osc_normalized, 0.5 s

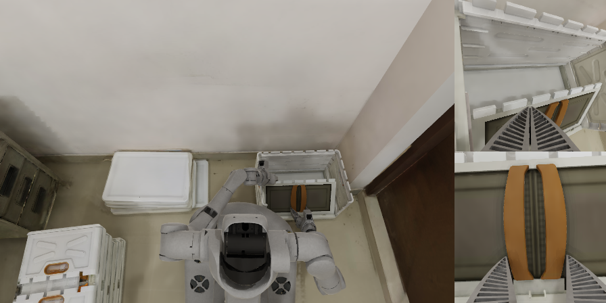R 384 -378 87, 78 3 -63, 4 -100 0, 84. L 499 -217 280, 32 -51 -80, -16 -86 49, 0. Camera -176 36 1725, 51 2 -86, 2 -100 -2

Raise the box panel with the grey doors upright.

[-0.026, -0.001, 0.009, 0.003, -0.100, -0.001, 0.27, 0.030, -0.011, -0.045, 0.002, 0.016, 0.003, 1.00]
